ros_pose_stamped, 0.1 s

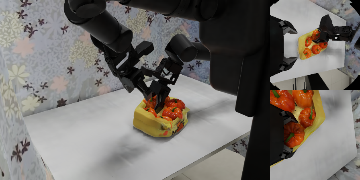R 305 87 30, 9 47 -88, 98 -19 0, 82. L 214 219 163, 4 -47 -88, -100 -7 0, 89. Camera -529 821 592, 73 -57 -39, -61 -79 0
right_pose: {position: {x: 0.3051, y: 0.0870, z: 0.0299}, orientation: {x: -0.746, y: -0.619, z: -0.189, w: 0.155}}
right_gripper: {position: 0.0819}
left_pose: {position: {x: 0.2143, y: 0.2185, z: 0.1634}, orientation: {x: 0.711, y: -0.660, z: 0.179, w: 0.164}}
left_gripper: {position: 0.0885}

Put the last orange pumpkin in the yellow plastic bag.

right_pose: {position: {x: 0.3049, y: 0.0857, z: 0.0295}, orientation: {x: -0.744, y: -0.622, z: -0.188, w: 0.156}}
right_gripper: {position: 0.0955}
left_pose: {position: {x: 0.2146, y: 0.2186, z: 0.1634}, orientation: {x: 0.710, y: -0.660, z: 0.180, w: 0.163}}
left_gripper: {position: 0.0890}
